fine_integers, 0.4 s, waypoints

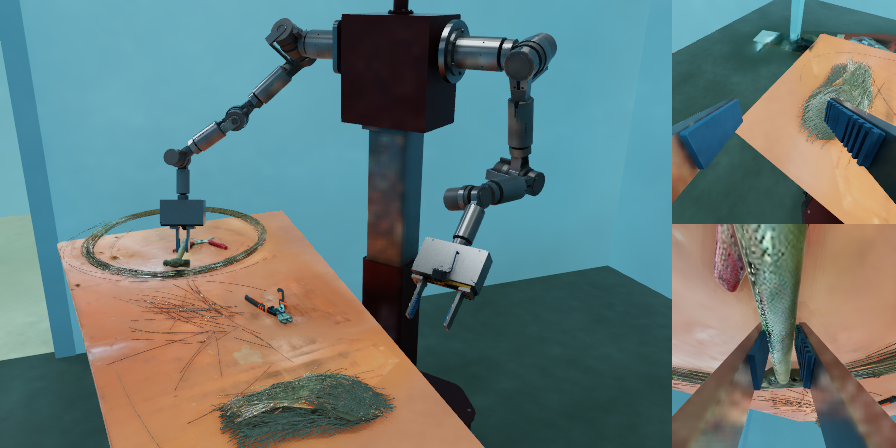R 203 -678 30, 28 20 -94, -60 80 -1, 22. L 471 371 219, 76 1 -65, 1 -100 0, 74. Base. Head -33 57. Camera 1517 881 839, -77 -54 -34, -58 82 0
20318,-67810,2996,-8862,26567,1427,2164,47073,37137,21941,-28544,-174,-13088,7400,0,0,0,-5681,9981

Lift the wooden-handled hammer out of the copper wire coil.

20055,-67831,5341,-8904,26551,1581,0,47077,37135,21927,-28506,-132,-13136,7400,-5,3,1,-5659,9983
